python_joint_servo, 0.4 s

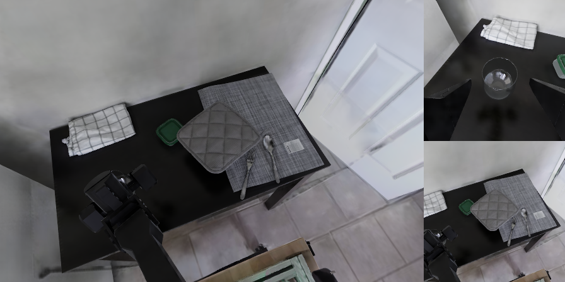R joints 24 94 58 -6 0 0, 412 184 138, 68 30 -67, 41 -91 1, 86. Camera 150 0 768, 44 -15 -89, -33 -94 0
arm.servo_j([0.424, 1.643, 1.015, -0.107, 0.007, -0.004])
arm.gripper.move(0.086)

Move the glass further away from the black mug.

arm.servo_j([0.424, 1.720, 1.014, -0.031, 0.013, 0.003])
